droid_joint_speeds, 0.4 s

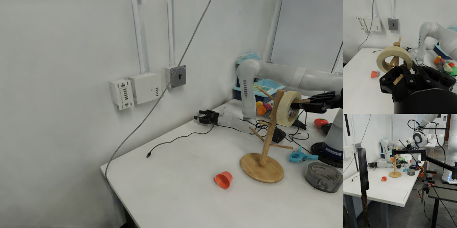R joints -6 3 -17 -143 147 145 17, 568 -186 297, 91 -4 -42, -2 -100 6, 22. Camera 428 471 551, 70 -55 -45, -64 -77 -5

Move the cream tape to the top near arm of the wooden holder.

[0.00, 0.02, 0.00, 0.01, 0.02, 0.00, 0.00, 0.44]
